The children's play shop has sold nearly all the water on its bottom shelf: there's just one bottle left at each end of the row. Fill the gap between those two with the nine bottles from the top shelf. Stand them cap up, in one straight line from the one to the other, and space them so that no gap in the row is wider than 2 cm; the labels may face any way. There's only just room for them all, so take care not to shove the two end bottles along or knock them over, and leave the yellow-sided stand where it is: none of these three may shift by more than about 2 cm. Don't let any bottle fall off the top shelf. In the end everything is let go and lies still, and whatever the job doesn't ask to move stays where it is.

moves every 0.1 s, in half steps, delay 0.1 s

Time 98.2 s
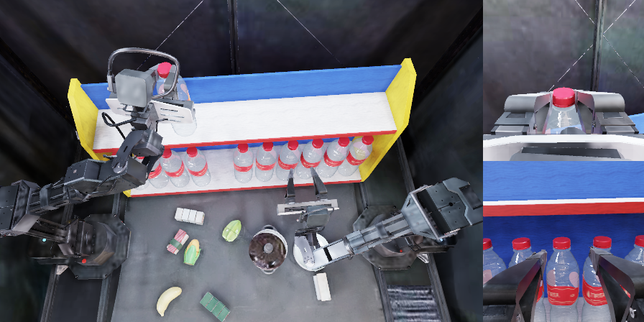C566 R542689329494481598600501506045 L465619355516500599401499516023

L494476502
L496486502
L496488502
L494490502
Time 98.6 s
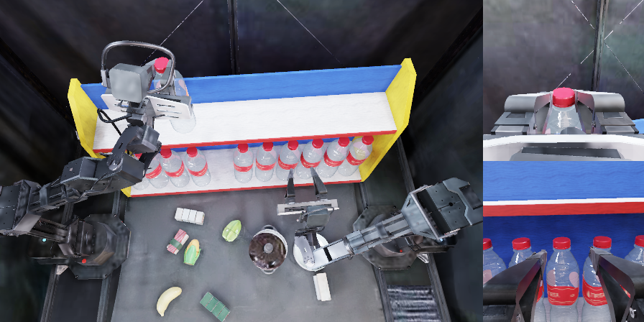C566 R542689329494481598600501506045 L465616355516500599401500516023

L494488502
L496488502
L494488502
L494488502
L491490480
L488488457
L487486429
L486486413
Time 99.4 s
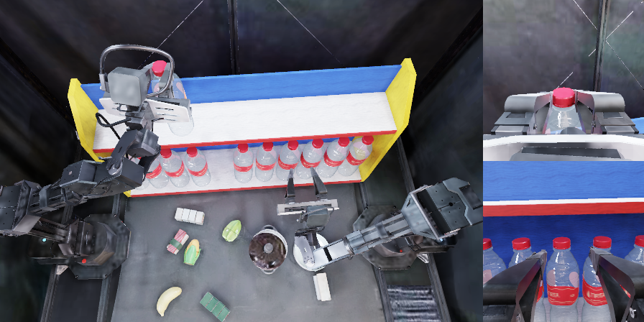C566 R542689329494481598600501506045 L464616351514500599401500514023

L485484439
L483484441
L481484437
L484484449
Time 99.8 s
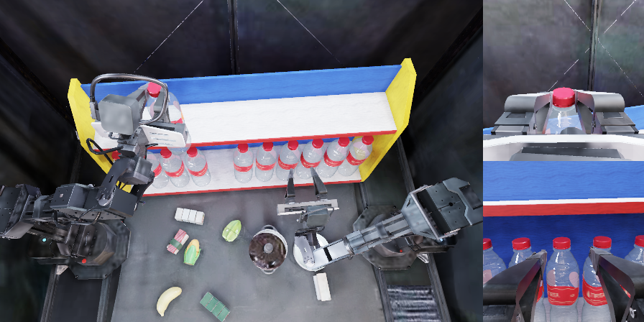C566 R542689329494481598600501506045 L463616339515500599401499515023

L491492441
L489500439504496498490
L499526442504494498490
L517552449504494498490
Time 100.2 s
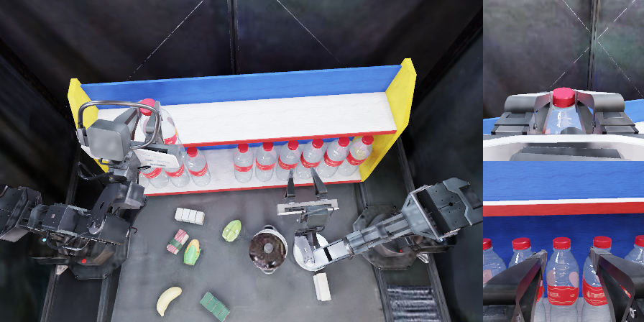C566 R542689329494481598600501506045 L461617329514500599401500514023

L522556467504494500490
L523560483504494500490
L524566491504494500490
L528574495504494500490
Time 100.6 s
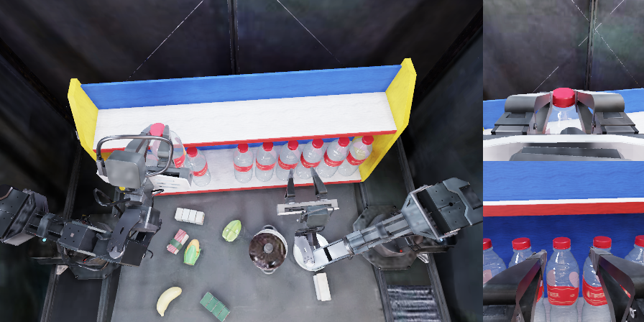C566 R542689329494481598600501506045 L465627324511500599401501511023

L520554499504494502490
L518554503504492500490
L518560507504490498490
L524574507502490500490
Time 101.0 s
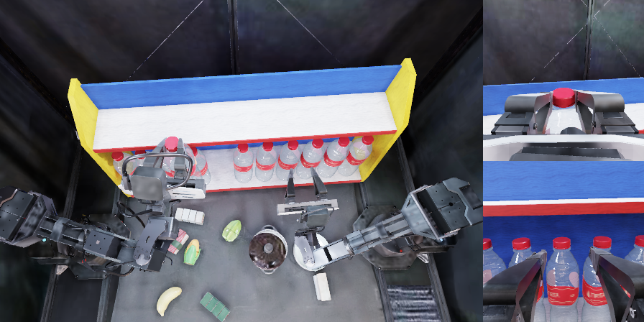C566 R542689329494481598600501506045 L469638323508500600400501508023

L516552505502494500490
L514552505504494500490
L516560505504492498490
L524574505504490500490
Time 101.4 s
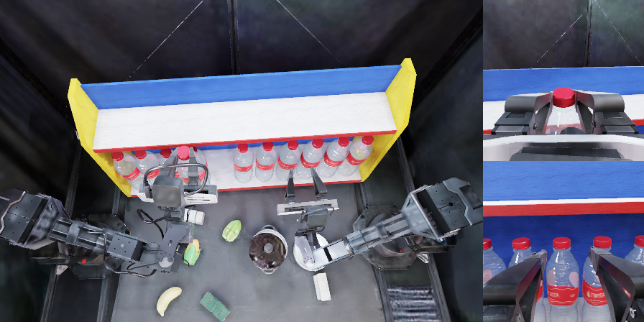C566 R542689329494481598600501506045 L472649323504500600400501504023

L514550505502492500490
L514548507502494500490
L516556507504492500490
L518564505504492500490
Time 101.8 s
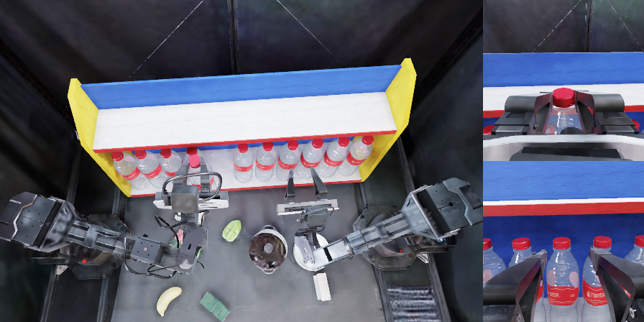C566 R542689329494481598600501506045 L476660324501500600400501501023

L520568507504492500490
L520570507502492498490
L516560509504494498490
L513558519504494500490
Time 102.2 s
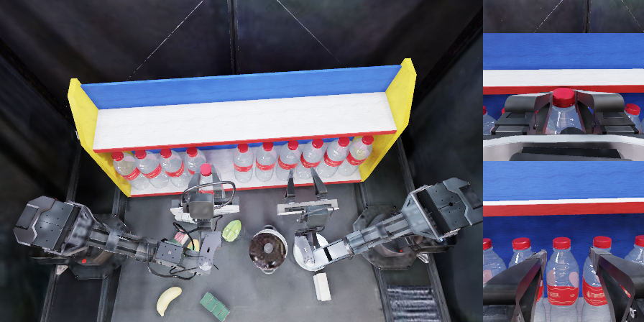C566 R542689329494481598600501506045 L481673324497500600400501497023

L515560529
L513550529
L504534548
L501524564
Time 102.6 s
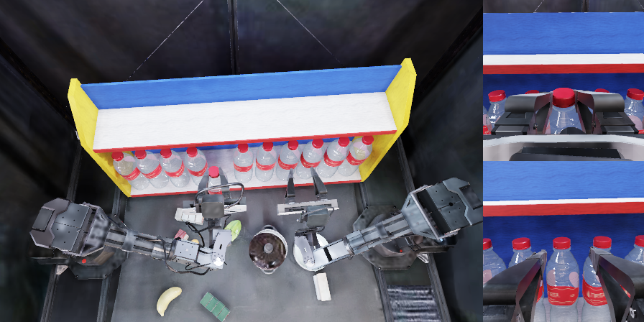C566 R542689329494481598600501506045 L484684328496500600400500496023

L497512552
L491498554506496498490
L492492548506500498490
L494490542506500498490
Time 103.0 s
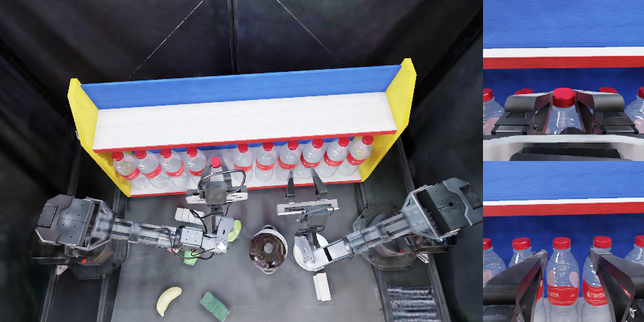C566 R542689329494481598600501506045 L484688337495500600400500495023

L492486540504500496490
L490484536506500496490
L490482532506500496490
L489480527506498496490
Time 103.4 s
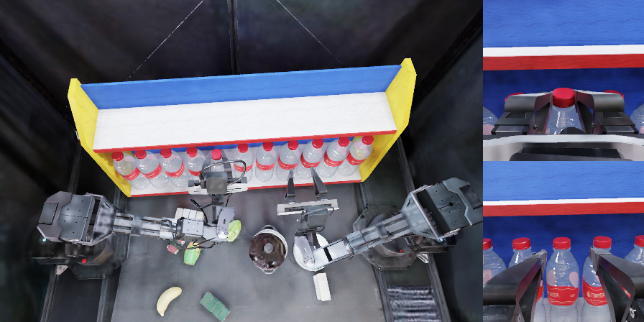C566 R542689329494481598600501506045 L484690343495500600400499495023

L491480522504498494490
L491482520506500496490
L491484518506500496490
L491486520506500496490
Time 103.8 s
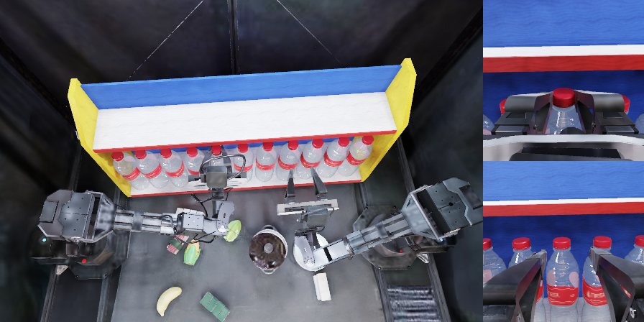C566 R542689329494481598600501506045 L484690346495500600400499495023

L489486519504498496490
L491484512504500496490
L492482508504500496490
L492482504506500496490
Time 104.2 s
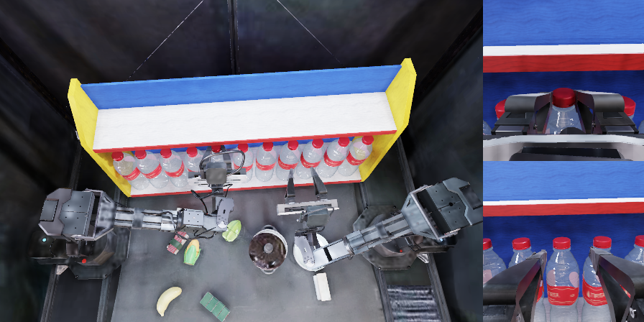C566 R542689329494481598600501506045 L484691349495500600400499495023

L492480502506498496490
L492480502506498496490
L492480502506500496490
L494480502504500496490
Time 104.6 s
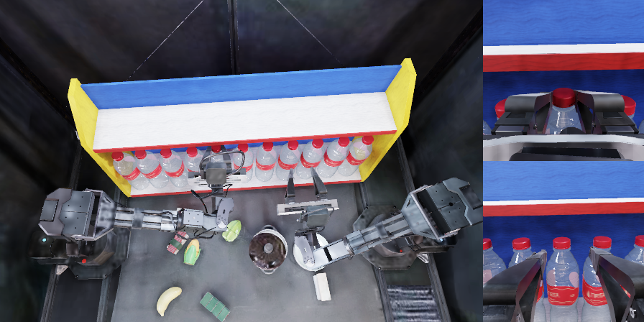C566 R542689329494481598600501506045 L484691349495500600400499495023

L494480502504500496490
L498492504504498496490
L502504504504498496490
L502516504502498500490
L500520504
L496510504502498500523
L496508504500498500523
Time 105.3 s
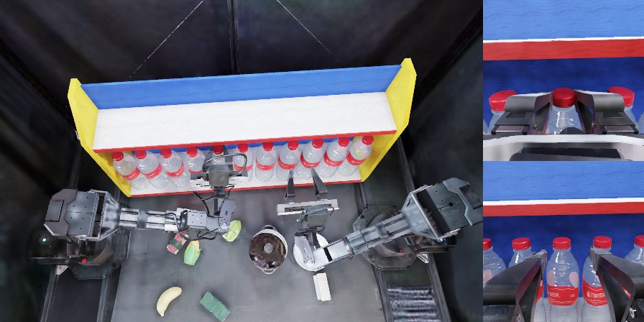C566 R542689329494481598600501506045 L485694349495500600400499495024

L494506502500498500519
L494504500
L495500478
L496498454
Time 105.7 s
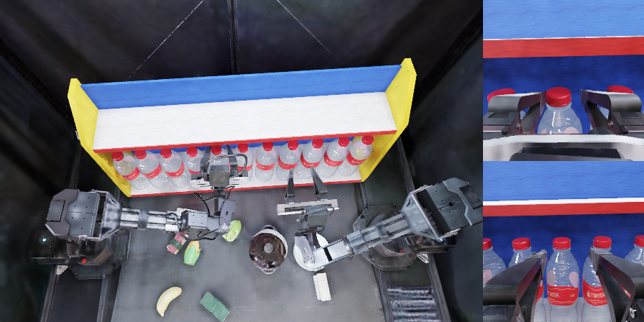C566 R542689329494481598600501506045 L485694349495499600400499495044

L501496434
L508494426
L505492436
L502492450
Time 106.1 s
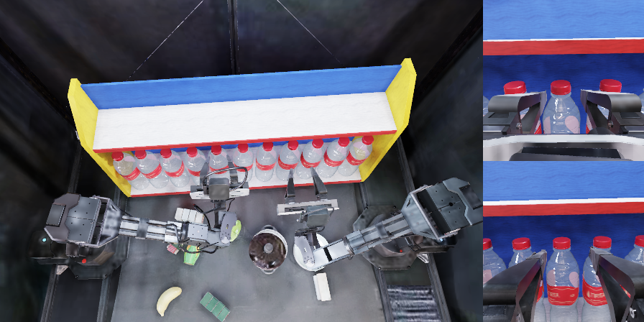C566 R542689329494481598600501506045 L485693339495499600400499495044

L501484448
L501472440498500502500
L500478454
L499486474
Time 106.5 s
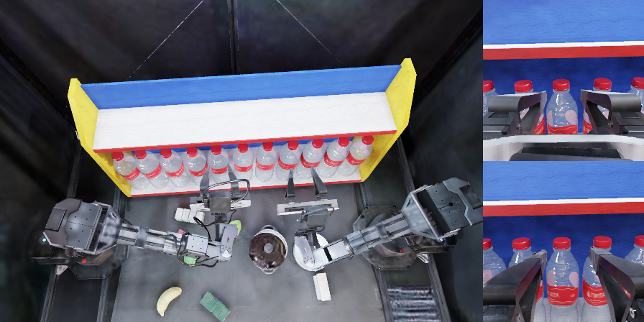C566 R542689329494481598600501506045 L486691331495499600400498495044

L496494492
L494494498
L494494498
L494494498
L494494498
L494494498
L494494498
L494494498
L494494498
L496496498
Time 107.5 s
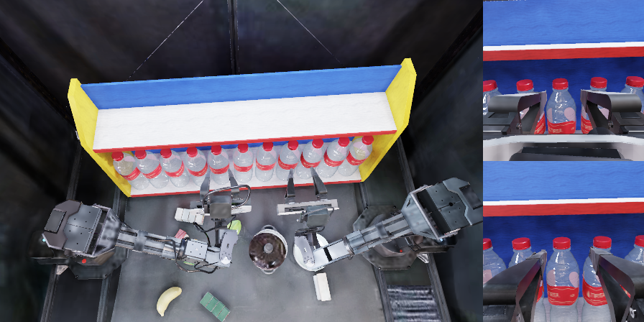C566 R542689329494481598600501506045 L486690329495500600400498495044

L496494498
L498496498
L498496498
L498496498
L496494498
L496494498
L498494498
L498494498
L498496500
L498496498
L498496498
L498496498
L498494498
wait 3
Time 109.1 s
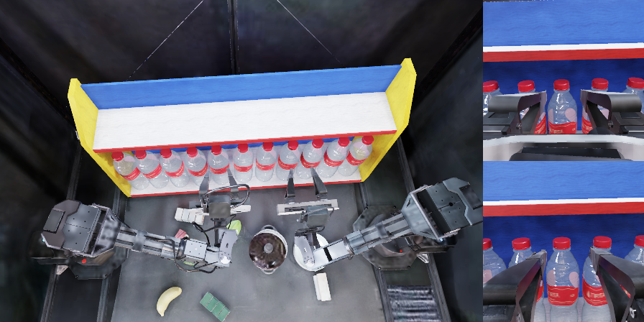C566 R542689329494481598600501506045 L486690329495500600400499495044

hold
hold
hold
hold
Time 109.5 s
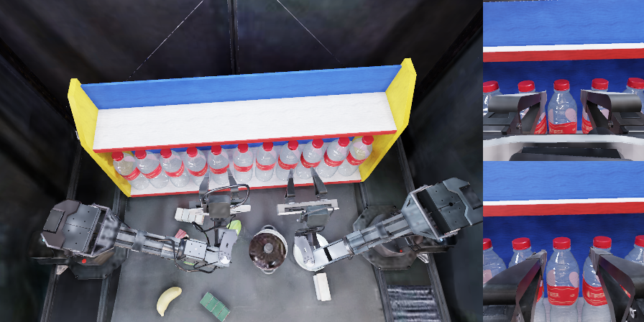C566 R542689329494481598600501506045 L486690329495500600400499495044

hold
hold
hold
hold
